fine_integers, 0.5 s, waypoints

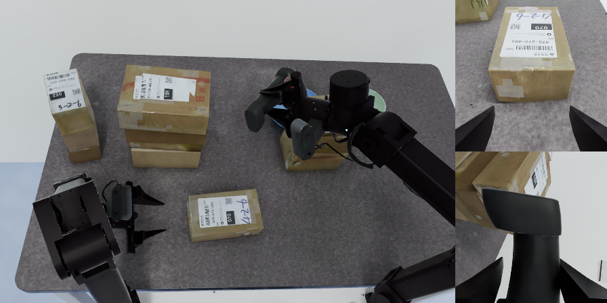R 363 2 352, 58 71 -39, 24 31 92, 47. L 222 234 81, 12 -89 -43, -99 -7 -13, 64. Camera -116 189 911, 53 -14 -84, -8 -99 11
36266,157,35155,7722,22114,14572,4724,22192,23410,8125,15657,-15733,11175,6399

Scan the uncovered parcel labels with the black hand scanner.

33931,-17859,28093,13569,22881,8615,169,22203,23403,8124,15652,-15747,11162,6360
